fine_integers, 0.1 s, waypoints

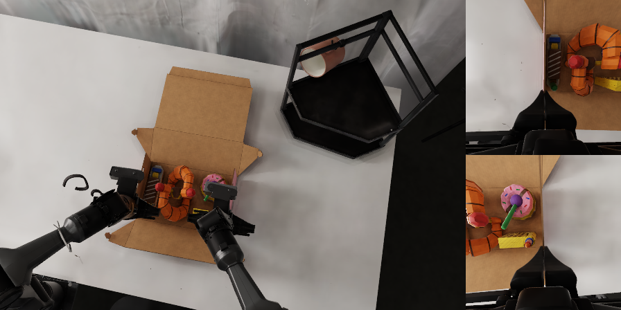R 275 -110 95, 18 -6 -98, 3 -100 6, 3. L 266 131 96, 18 4 -98, 3 -100 -4, 2. Camera 122 -165 1272, 27 6 -96, 21 -98 0
27451,-11009,9543,30679,584,2740,257,26602,13108,9569,-30882,-430,-2837,241

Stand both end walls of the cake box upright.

27439,-11022,9528,30725,430,2665,0,26590,13160,9555,-30823,-547,-2827,0
